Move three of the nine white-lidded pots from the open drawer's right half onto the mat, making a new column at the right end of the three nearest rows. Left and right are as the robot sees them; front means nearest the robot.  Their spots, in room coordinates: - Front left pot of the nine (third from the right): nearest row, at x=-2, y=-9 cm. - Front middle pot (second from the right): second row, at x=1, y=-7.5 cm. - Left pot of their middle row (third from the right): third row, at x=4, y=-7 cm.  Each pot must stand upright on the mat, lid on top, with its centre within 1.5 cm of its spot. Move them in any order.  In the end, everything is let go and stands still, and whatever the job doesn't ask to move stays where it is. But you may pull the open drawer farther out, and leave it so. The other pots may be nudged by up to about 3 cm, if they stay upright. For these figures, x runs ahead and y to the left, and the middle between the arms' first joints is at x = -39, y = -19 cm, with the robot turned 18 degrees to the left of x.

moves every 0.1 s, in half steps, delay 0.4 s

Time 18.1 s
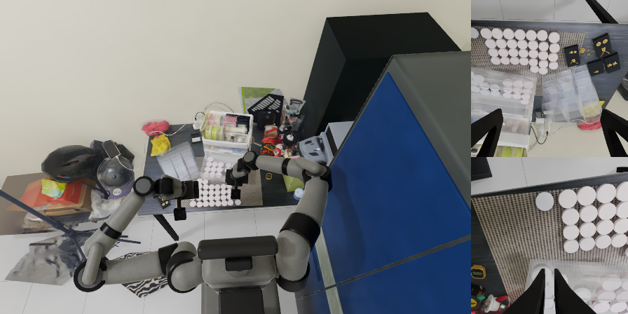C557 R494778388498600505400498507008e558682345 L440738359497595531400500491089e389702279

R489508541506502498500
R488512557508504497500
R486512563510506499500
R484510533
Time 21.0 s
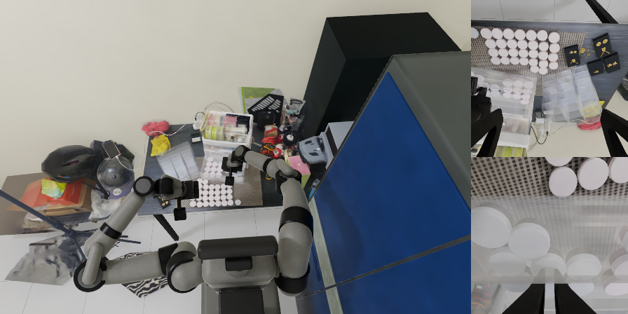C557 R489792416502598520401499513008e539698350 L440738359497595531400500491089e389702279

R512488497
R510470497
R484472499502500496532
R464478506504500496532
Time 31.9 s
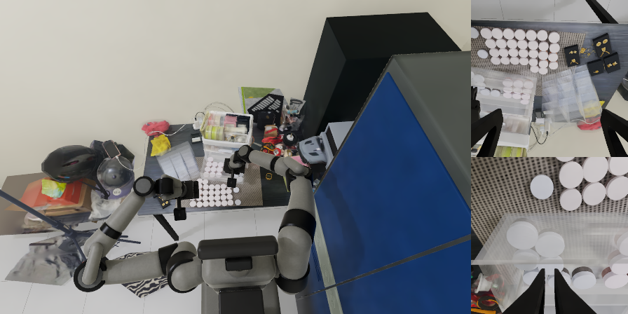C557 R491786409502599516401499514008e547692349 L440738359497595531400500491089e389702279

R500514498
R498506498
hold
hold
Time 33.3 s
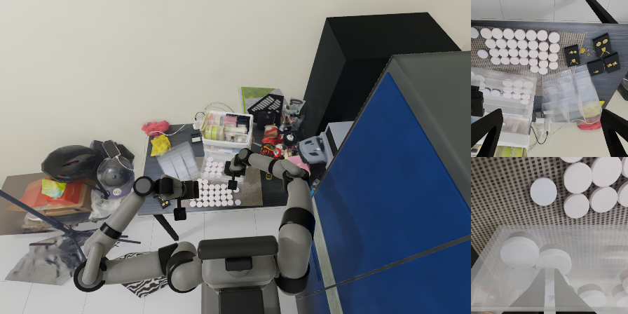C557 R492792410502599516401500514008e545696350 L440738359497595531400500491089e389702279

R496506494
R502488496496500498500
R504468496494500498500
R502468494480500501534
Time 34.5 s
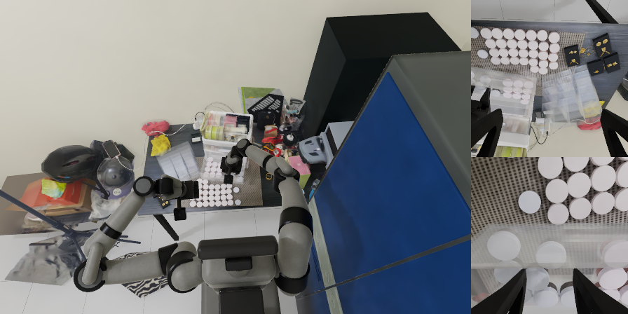C557 R487788408499600500401499514041e537697351 L440738359497595531400500491089e389702279

hold
hold
R498506498
R498510500
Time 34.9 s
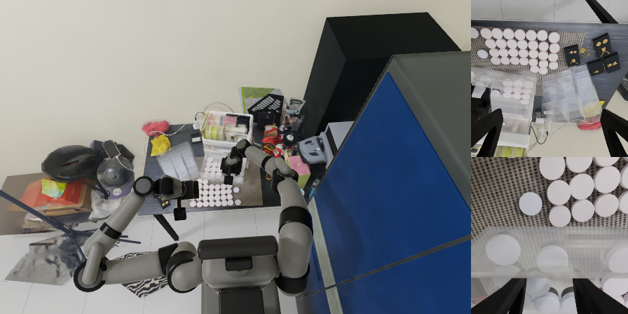C557 R487790409500600500401500514041e536698351 L440738359497595531400500491089e389702279

R498514500
R498514500
R498510498
R498510498
R498512500
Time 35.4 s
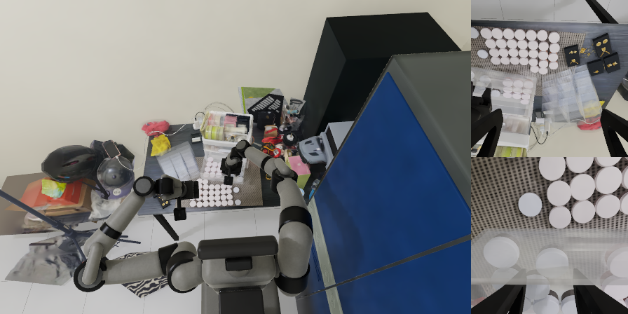C557 R487791409500600500401500514041e535698351 L440738359497595531400500491089e389702279

R498514500
R498508500500500502482
R498500500500500502482
R500498500500500500491
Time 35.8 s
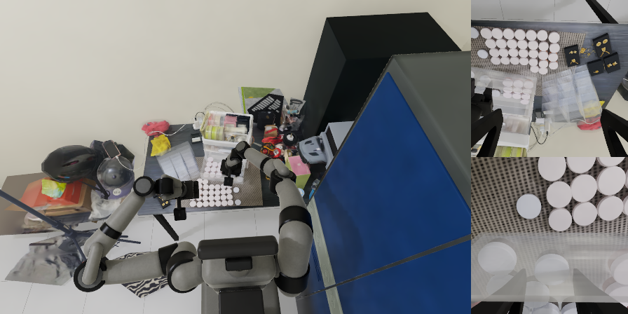C557 R487793409500600500401500514041e534700351 L440738359497595531400500491089e389702279

R500498500500500500495
R502498500500500500495
R502498502500500500495
R502498502502500500505
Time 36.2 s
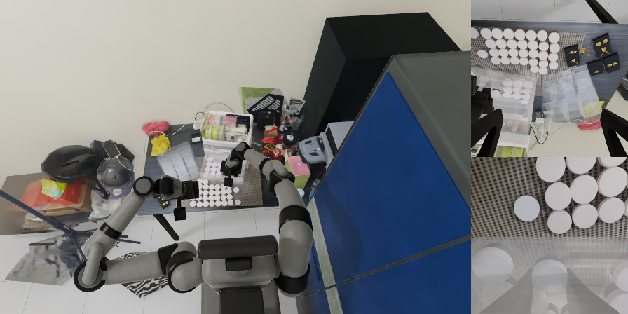C557 R487795408500600500401500514028e533701351 L440738359497595531400500491089e389702279

hold
hold
hold
hold
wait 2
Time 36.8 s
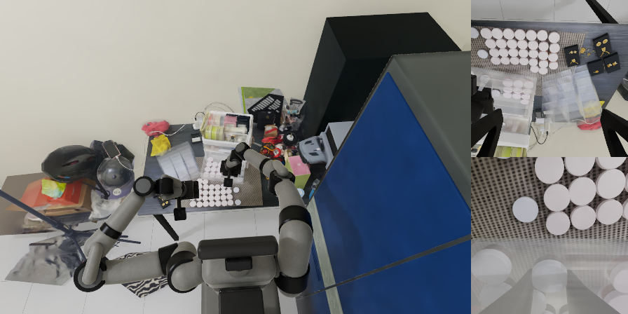C557 R486795408500600500401500513028e534701351 L440738359497595531400500491089e389702279

hold
R504472502
R508442505
R511404515
R511386521
R513412491504498496500
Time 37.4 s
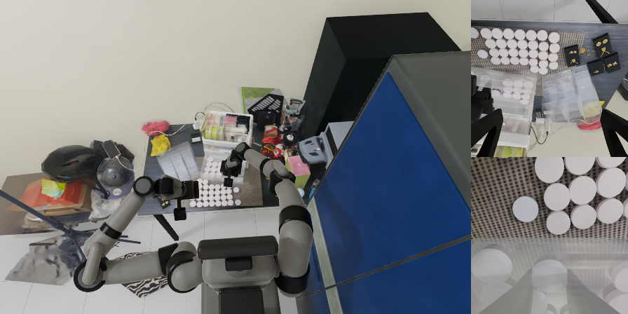C557 R486794408499600500401499513028e535700351 L440738359497595531400500491089e389702279

R513444457506496496500
R515468451504498496500
R519486451506498496500
R517496447508498497500
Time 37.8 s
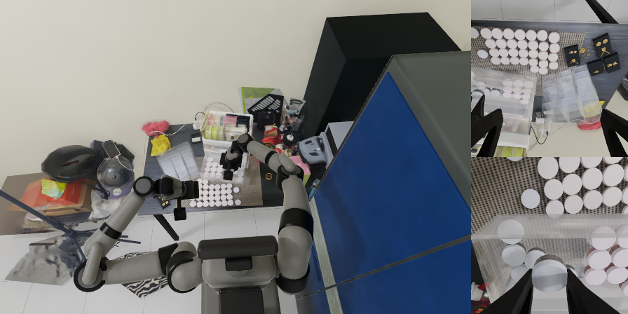C557 R486777408498600500401498513028e541691351 L440738359497595531400500491089e389702279

R508502434508494499500
R509528458506494500500
R509552483504492500500
R510566495504494500500
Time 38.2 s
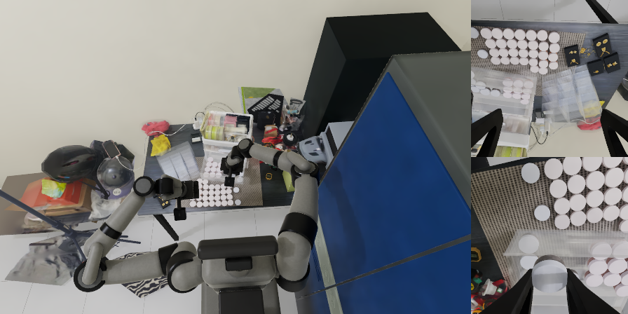C557 R489773397500600503401500511028e551682348 L440738359497595531400500491089e389702279

R509576489500494498500
R500574494498492500500
R496572500500492500500
R498546498500494500500
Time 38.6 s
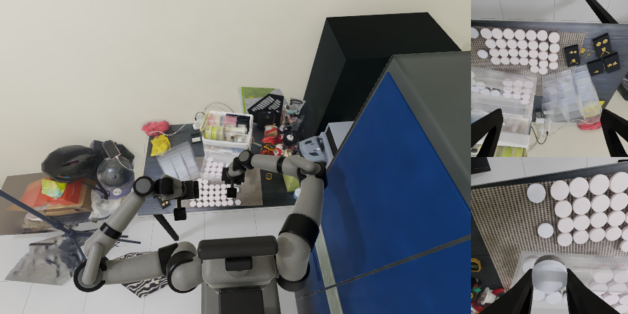C557 R491779389500600507400499506028e555682346 L440738359497595531400500491089e389702279

R494546494
R494552500500496500500
R498556502
R492540493
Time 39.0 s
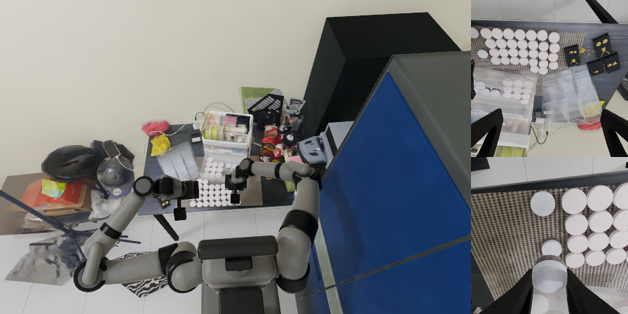C557 R493793388500600507400500503028e553690347 L440738359497595531400500491089e389702279

R492530497
R494528502
R496528502
R494522500
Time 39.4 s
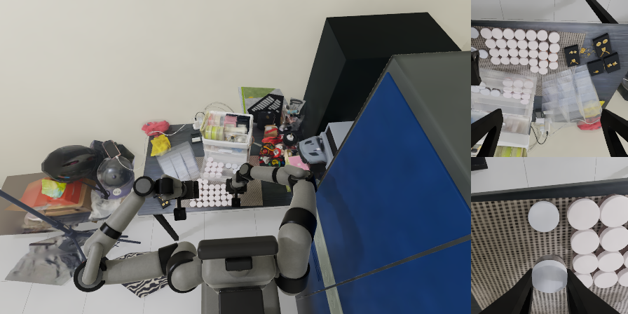C557 R493803389500600507400500502028e550697348 L440738359497595531400500491089e389702279

R492516501
R492510501
R492510501
R494512504
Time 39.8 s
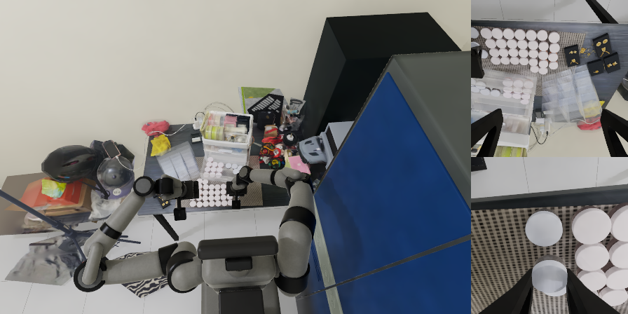C557 R493809389501600507400501501028e549701348 L440738359497595531400500491089e389702279

R494514502
R492508501
R492502501
R492498503
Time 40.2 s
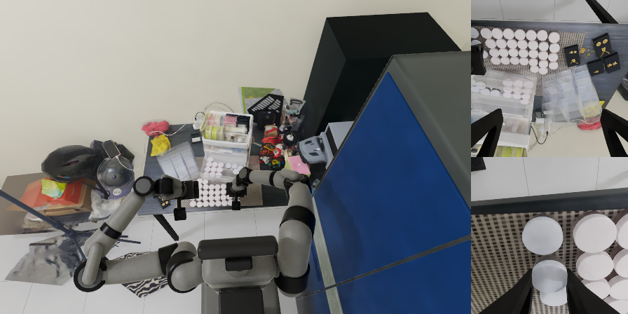C557 R493811389501600507400501501028e547703348 L440738359497595531400500491089e389702279

R494498504
R494498502
R494498502
R496500502
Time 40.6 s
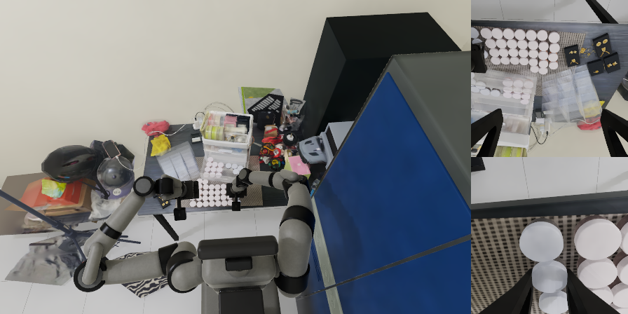C557 R493813389501600507400501501028e547704348 L440738359497595531400500491089e389702279

hold
hold
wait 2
R506498500500498500514
R512496501500498500508
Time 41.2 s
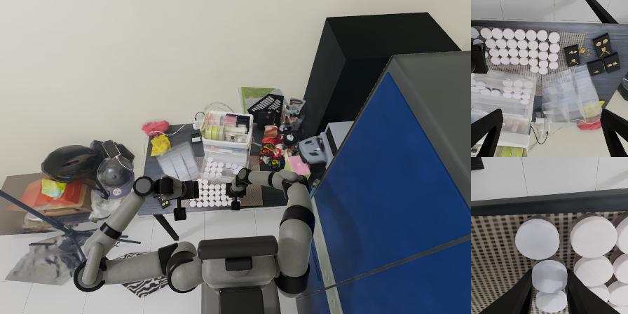C557 R492813389500600507400500501028e546704348 L440738359497595531400500491089e389702279

R512474501
R510454497
R503426492502504500500
R503414486504506498500
R505408480504506496540
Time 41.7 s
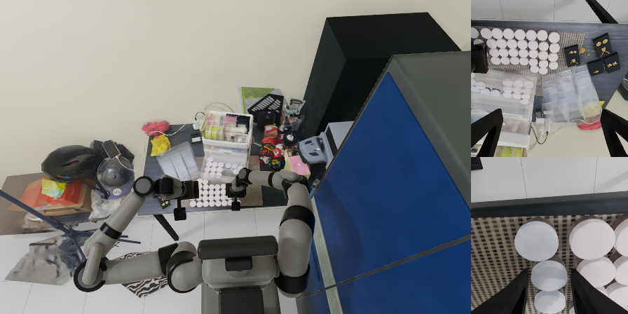C557 R492812388499600507400499499037e547703348 L440738359497595531400500491089e389702279

R507408480504506494540
R508444493502504496539
R512482503500502496519
R514502501500504496508
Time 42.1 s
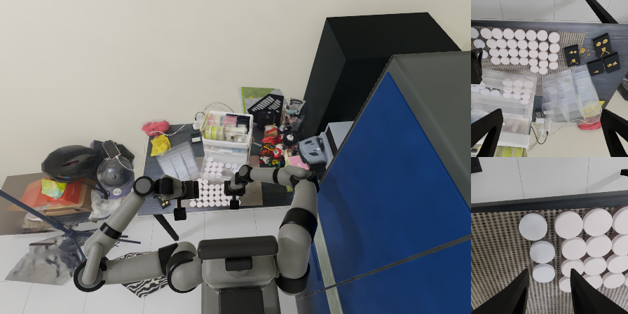C557 R490798385497600507400497501043e552694347 L440738359497595531400500491089e389702279

R514504499
R512504497
R510502497
R506500496
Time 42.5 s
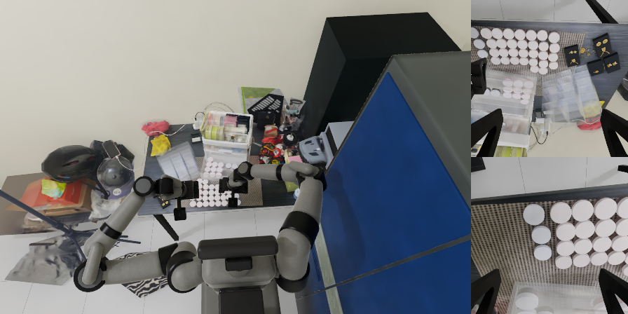C557 R489788384498600509400498502088e556686346 L440738359497595531400500491089e389702279

hold
hold
hold
hold
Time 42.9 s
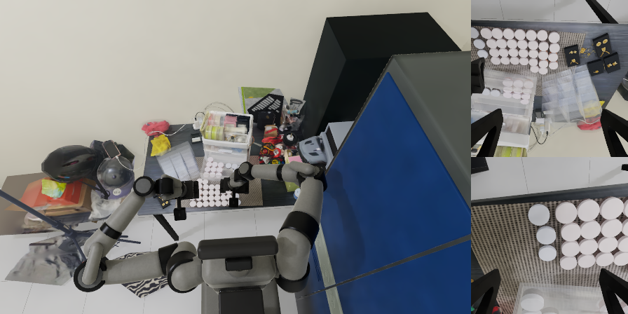C557 R491788383499600509400499503088e556686346 L440738359497595531400500491089e389702279

hold
hold
hold
hold
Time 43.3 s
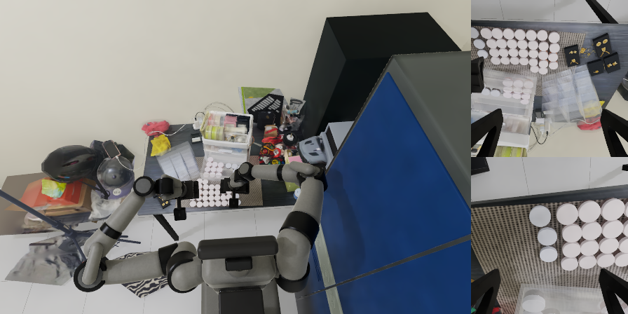C557 R491788383500600509400499503088e556686346 L440738359497595531400500491089e389702279

hold
hold
hold
hold
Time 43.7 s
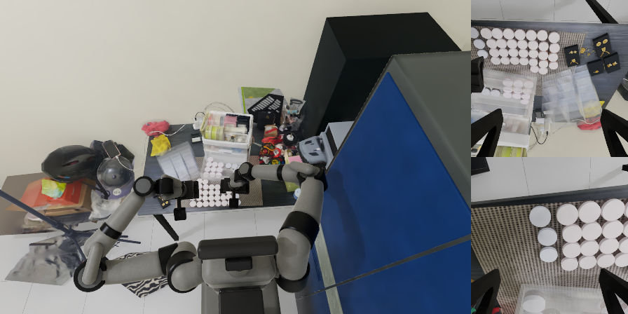C557 R491788383500600509400500503088e556686346 L440738359497595531400500491089e389702279

hold
hold
hold
hold
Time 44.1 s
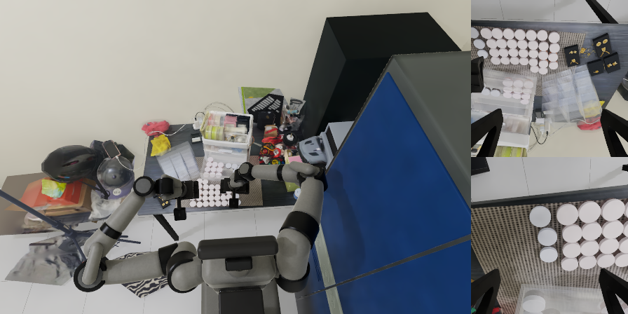C557 R491788383500600509400500503088e556686346 L440738359497595531400500491089e389702279

done
